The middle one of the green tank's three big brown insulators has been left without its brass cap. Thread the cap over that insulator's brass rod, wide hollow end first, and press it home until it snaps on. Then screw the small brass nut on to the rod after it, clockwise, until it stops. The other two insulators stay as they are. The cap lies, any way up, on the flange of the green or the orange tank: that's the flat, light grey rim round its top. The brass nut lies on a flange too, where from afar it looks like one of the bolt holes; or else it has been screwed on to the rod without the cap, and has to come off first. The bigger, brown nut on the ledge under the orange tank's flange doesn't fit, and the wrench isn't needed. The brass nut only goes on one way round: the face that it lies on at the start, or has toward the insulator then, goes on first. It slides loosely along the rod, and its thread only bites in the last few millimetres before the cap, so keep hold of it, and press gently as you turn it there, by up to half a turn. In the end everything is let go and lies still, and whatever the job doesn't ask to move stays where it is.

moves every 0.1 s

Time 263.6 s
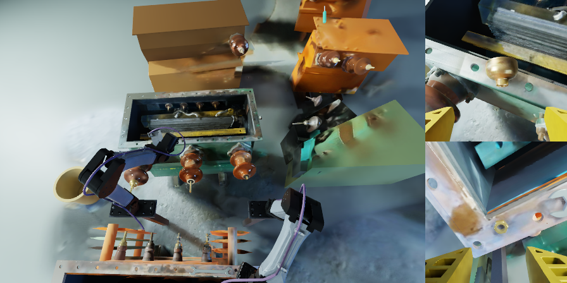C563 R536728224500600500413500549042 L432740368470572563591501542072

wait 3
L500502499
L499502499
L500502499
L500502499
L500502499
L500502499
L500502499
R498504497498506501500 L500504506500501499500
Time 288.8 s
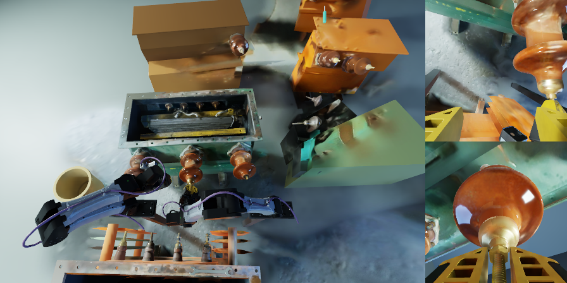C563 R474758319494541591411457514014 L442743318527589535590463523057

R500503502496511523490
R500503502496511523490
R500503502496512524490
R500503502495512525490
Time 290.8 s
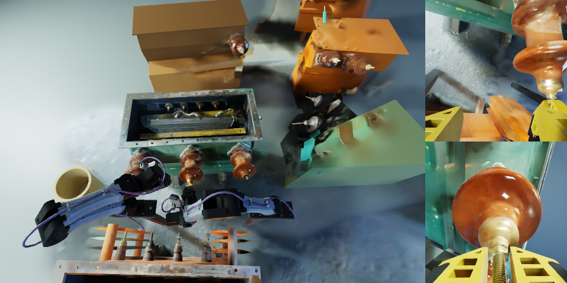C563 R474758319493540592486409538014 L442743318527589535590463523057

R500502502494516533490
R500503502494514529490
R500503502494512524490
R500503502494510519490
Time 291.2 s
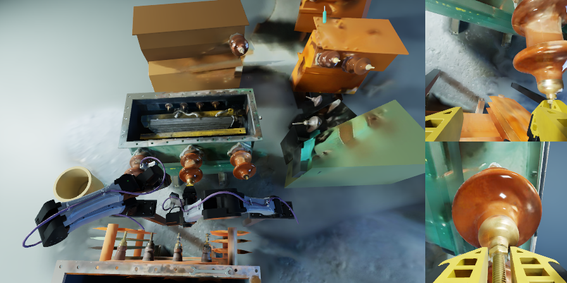C563 R474758319493539592499408539015 L442743318527589535590463523057

R500503502495509517490
R500503502495508516490
R500503502495508516490
R500503502495508515490
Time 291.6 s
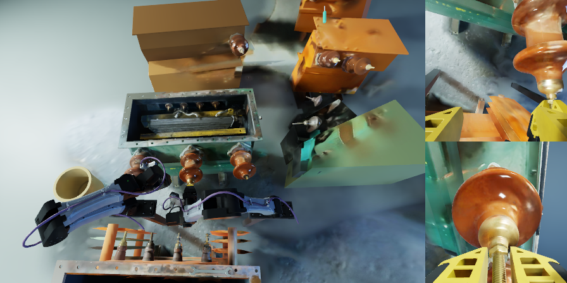C563 R474758319493539592503408540015 L442743318527589535590463523057

R500503502495507514490
R500503502495507512490
R500503502495506512490
R500503502495506511490
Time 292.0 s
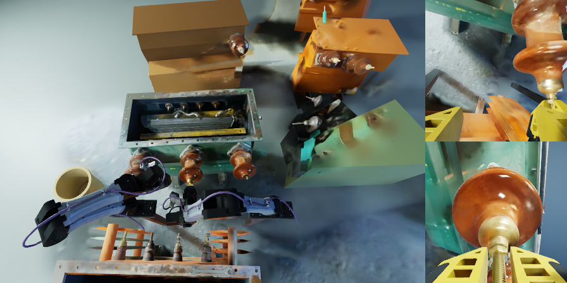C563 R474758319493539592506408540015 L442743318527589535590463523057

R500503502495506510490
R500503502495506510490
R500501500498503505528
R500499499500500500528
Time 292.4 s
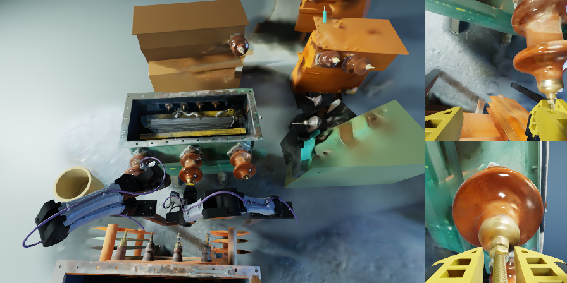C563 R474759320494540591511409541031 L442743318527589535590463523057

R500499498501499497520
R498498495502496495500
R504493487502496491500
R510489480502496486500
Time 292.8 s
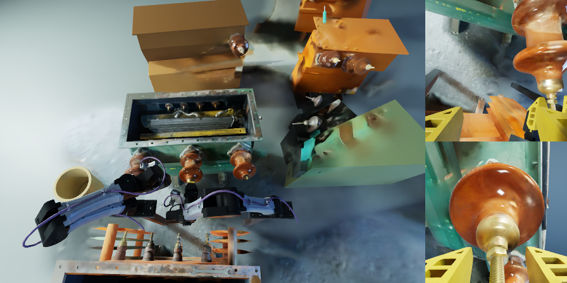C563 R476759320496540591511409541042 L442743318527589535590463523057

R510485475502496486500
R505483469502496489500
R501482467502496492500
R501483469502496493500
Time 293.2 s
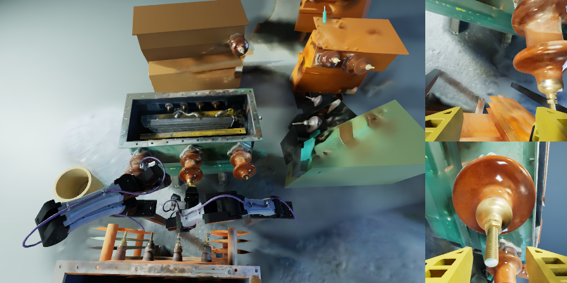C563 R477755315498540591507409541042 L442743318527589535590463523057

R503486473502496493500
R504491480502497492500
R501493482502497494500
R497494483502496496500
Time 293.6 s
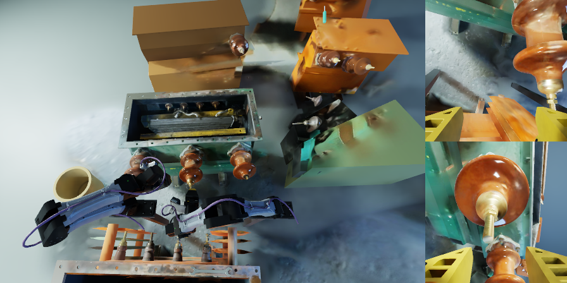C563 R478752310498540591507409540042 L442743318527589535590463523057

R495496483502496497500
R494497482501495497500
R493497482501495498500
R494497482501495497500
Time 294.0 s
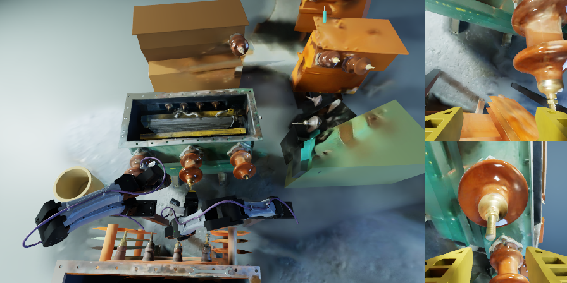C563 R476751307497540591512409541042 L442743318527589535590463523057

R494496482502495497500
R495497485502495496500
R497498487502495494500
R499499490502495493500
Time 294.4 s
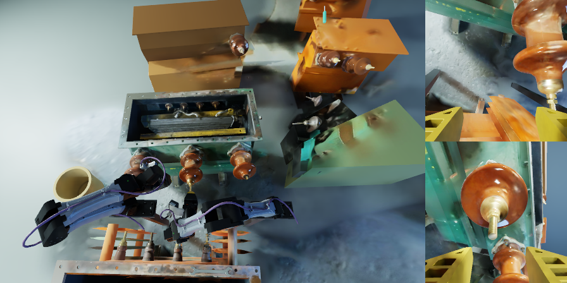C563 R475751306496540591514410541042 L442743318527589535590463523057

R498499490502495493500
R498499490502495493500
R498499490502495493500
R498499491502495494500
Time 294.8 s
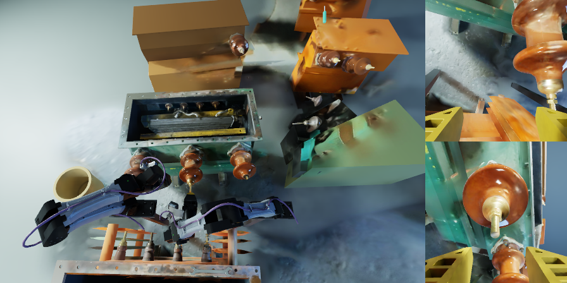C563 R475751305495540591513409540042 L442743318527589535590463523057

R499498494501496495500
R500498499501498496500
R499498501
R499498501
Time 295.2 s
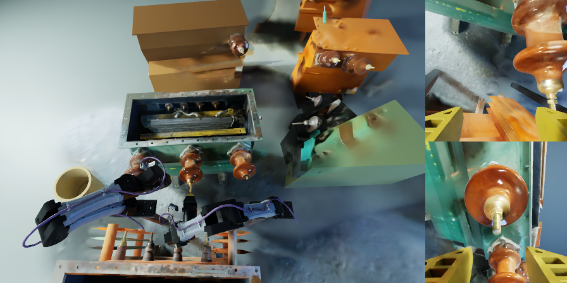C563 R475751303494540591507409540042 L442743318527589535590463523057

hold
hold
hold
hold
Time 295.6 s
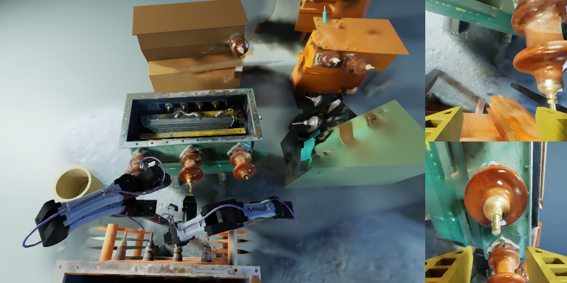C563 R475751303494540591507409540042 L442743318527589535590463523057

hold
hold
hold
hold
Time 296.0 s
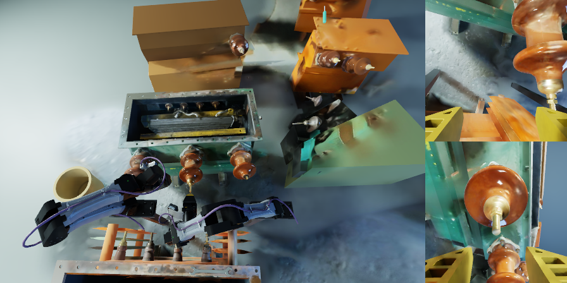C563 R475751303494540591507409540042 L442743318527589535590463523057

hold
hold
hold
hold
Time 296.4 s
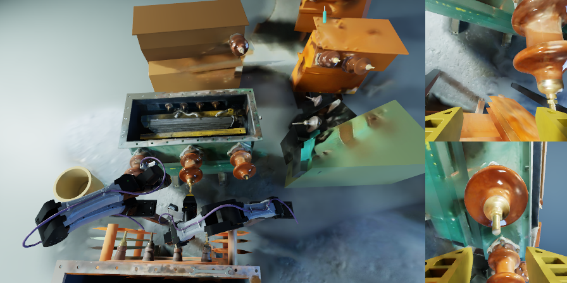C563 R475751303494540591507409540042 L442743318527589535590463523057

done
